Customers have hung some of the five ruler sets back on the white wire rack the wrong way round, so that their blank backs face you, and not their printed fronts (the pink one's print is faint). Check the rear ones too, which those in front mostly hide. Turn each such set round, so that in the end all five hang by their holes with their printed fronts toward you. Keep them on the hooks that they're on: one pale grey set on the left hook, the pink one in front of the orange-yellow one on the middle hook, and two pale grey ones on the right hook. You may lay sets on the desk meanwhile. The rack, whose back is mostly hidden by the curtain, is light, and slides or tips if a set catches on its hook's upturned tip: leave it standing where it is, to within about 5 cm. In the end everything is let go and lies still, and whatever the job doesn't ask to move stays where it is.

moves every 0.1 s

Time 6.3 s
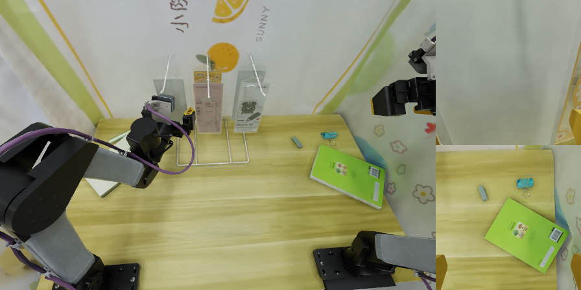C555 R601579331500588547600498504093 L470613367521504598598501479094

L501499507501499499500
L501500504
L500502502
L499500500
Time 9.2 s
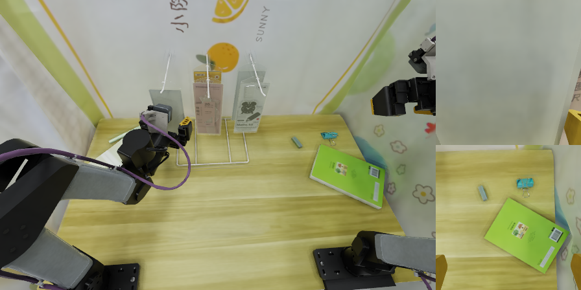C555 R601579331500588547600498504093 L470613356525505597597501475083

L501496483
L500494487
L501494490
L501494492
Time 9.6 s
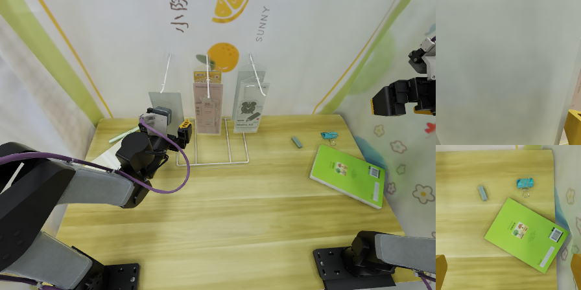C555 R601579331500588547600498504093 L470613354526506597597501474083

L501494492
L501494492
L501494492
L501494492
L501494493
L500495496
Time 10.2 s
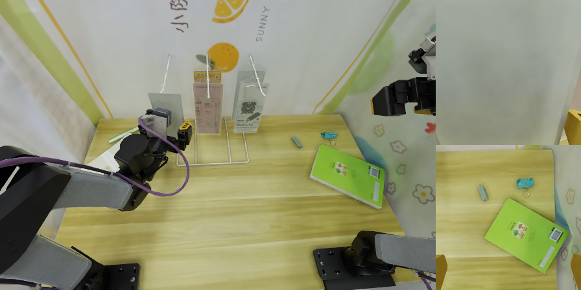C555 R601579331500588547600498504093 L470612353526505596596501473083

L500497499
L499498499
L500498499
L500498500
L500498500
L500498500
L500498500
L499498500
L500498500
L500498500
L500498500
L500498500
L500498500
L500498500
hold
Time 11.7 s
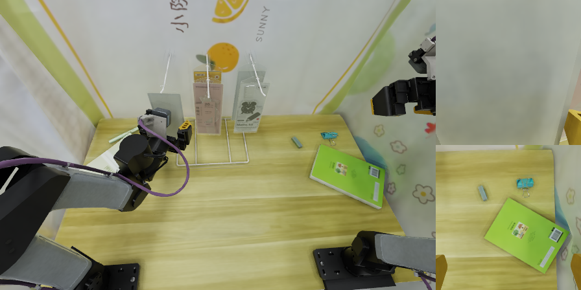C555 R601579331500588547600498504093 L470612352526504596596500474082

hold
hold
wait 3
L500501496499501501490
L500502493
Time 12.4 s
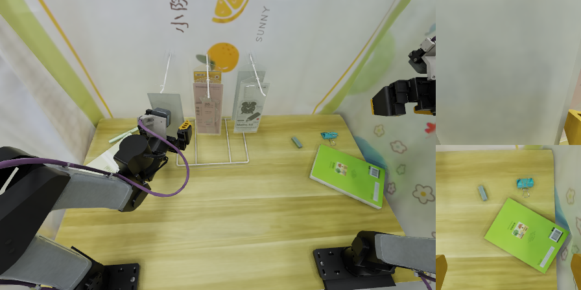C555 R601579331500588547600498504093 L470612352526504596596500474082

L500502490
L501502490499502501490
L501499490
L501496490501502500490
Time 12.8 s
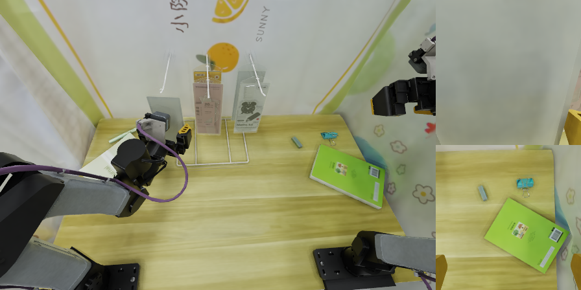C555 R601579331500588547600498504093 L470612349528505596596500472082

L502495489
L502495489501502500490
L502495488501502500490
L502496489501502500490
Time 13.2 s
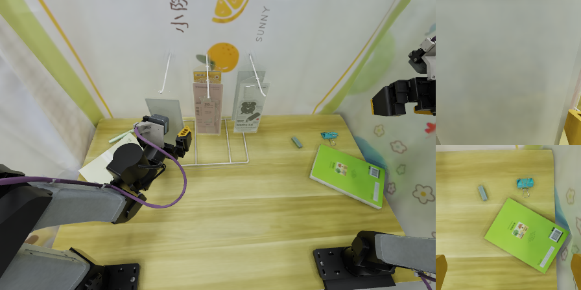C555 R601579331500588547600498504093 L471610345530503595595500470082

L502495489501502500490
L502493490501502500490
L501492491502502499490
L501495491
